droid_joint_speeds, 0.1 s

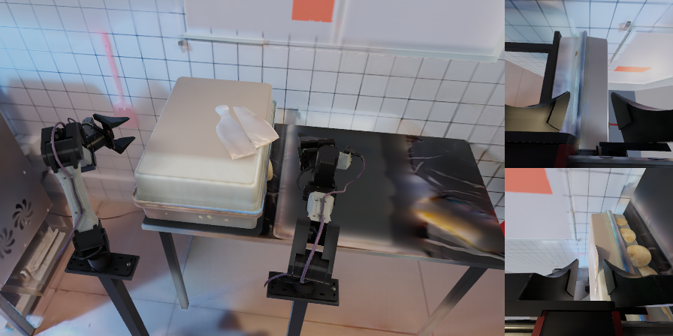R joints -7 57 29 24 -16 85, 356 -269 255, 98 17 -7, -6 -8 -99, 52. L joints 27 118 53 63 56 -90, 466 361 145, 87 -50 -2, 3 2 100, 86. Camera -557 -222 1081, 69 8 -72, 13 -99 1

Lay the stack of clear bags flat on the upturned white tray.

done
